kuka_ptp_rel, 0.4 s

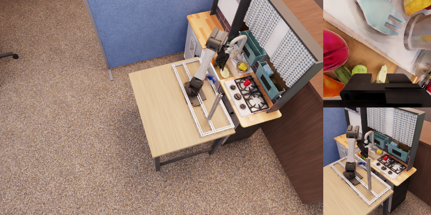R joints 42 129 80 -44 30 7, 303 165 95, 31 -40 -86, 50 -70 51, 5. Camera -442 -696 1454, 13 44 -89, 96 -29 0

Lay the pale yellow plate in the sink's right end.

PTP_REL {A1 -0.01, A2 -0.11, A3 -0.25, A4 0.35, A5 -0.01, A6 -0.01}
GRIP(3.4)
